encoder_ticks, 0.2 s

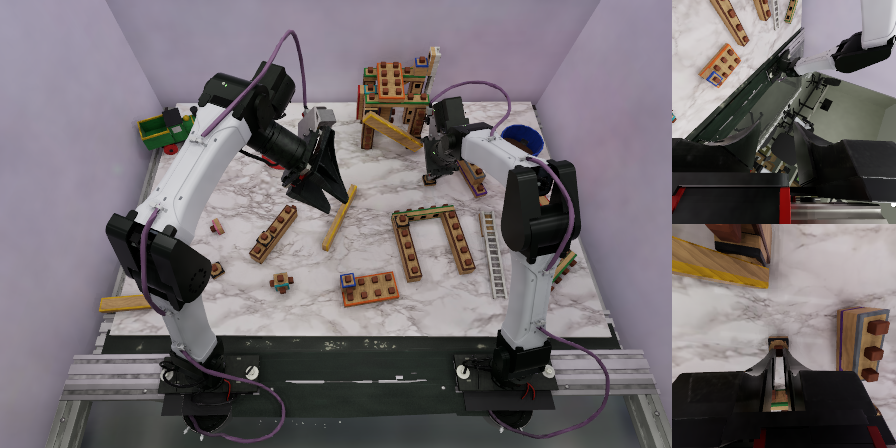R joints 11 124 96 -32 2 4, 491 -213 33, 47 5 -88, 11 -99 1, 12. L joints -24 106 116 -88 54 -15, 244 48 299, -22 -80 -56, -12 -55 83, 50. Camera -107 49 848, 48 -1 -88, -1 -100 0
2176,3461,3135,1682,2074,2098,12,1775,3258,3365,1050,2665,1873,50

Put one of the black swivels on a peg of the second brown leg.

2173,3350,3101,1610,2069,2092,0,1775,3258,3365,1050,2665,1873,50
